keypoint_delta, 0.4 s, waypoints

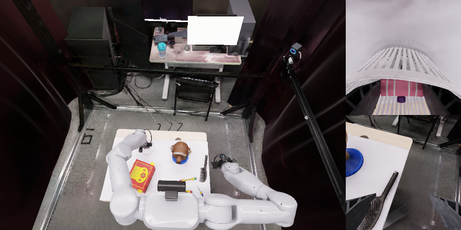R 308 1316 462, -11 81 58, 97 -3 23, 78. L -238 1442 629, 3 99 14, -99 1 14, 52. Camera 1518, -1 84 54, 100 1 0

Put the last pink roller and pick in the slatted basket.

L500503500541499494460500506
